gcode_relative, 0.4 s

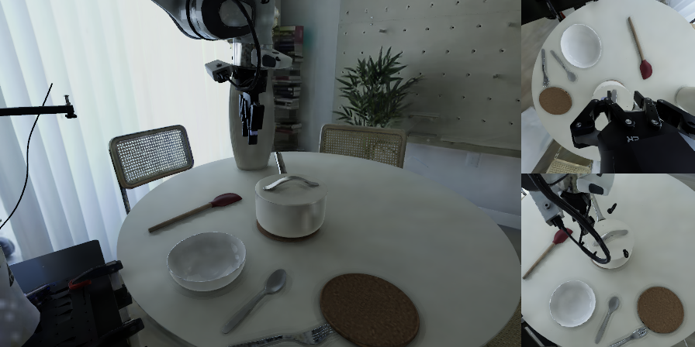R 565 45 280, -3 8 -100, 32 95 6, 56. Camera 173 -576 487, 52 76 -39, 82 -57 -1

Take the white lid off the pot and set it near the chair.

G91 G1 X65.9 Y-26.0 Z-54.1 A-2.6 B-1.1 C-3.6 S56.2
